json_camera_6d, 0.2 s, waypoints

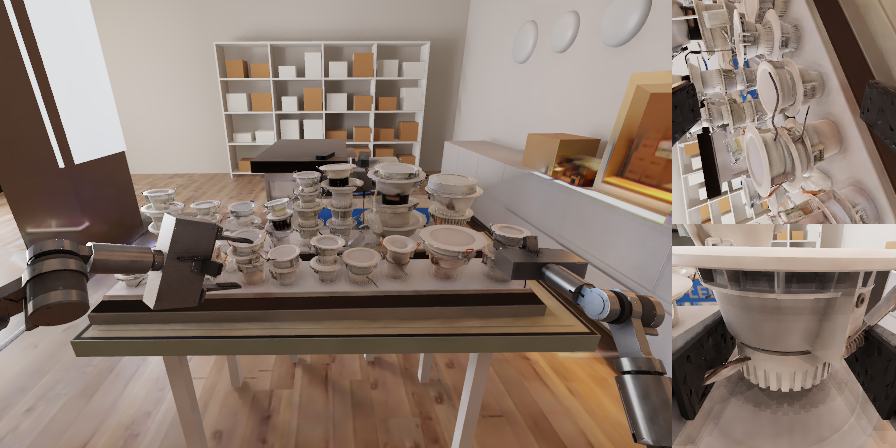R 471 56 872, 0 -28 96, 100 0 0, 57. L -211 86 700, 58 13 81, -27 96 4, 94. Base. Camera 487, -1 -93 -38
{"right": {"position": [0.471, 0.056, 0.872], "rotation": [0.004, -0.959, -0.283, 1.000, 0.003, 0.001], "gripper": 0.057}, "left": {"position": [-0.211, 0.086, 0.700], "rotation": [0.772, 0.237, -0.589, -0.266, 0.963, 0.039], "gripper": 0.094}, "base": [0.000, 0.000, 0.000]}

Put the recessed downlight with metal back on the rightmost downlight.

{"right": {"position": [0.470, 0.058, 0.875], "rotation": [-0.003, -0.955, -0.295, 1.000, -0.003, 0.000], "gripper": 0.081}, "left": {"position": [-0.211, 0.086, 0.699], "rotation": [0.772, 0.237, -0.589, -0.266, 0.963, 0.040], "gripper": 0.094}, "base": [0.000, 0.000, 0.000]}
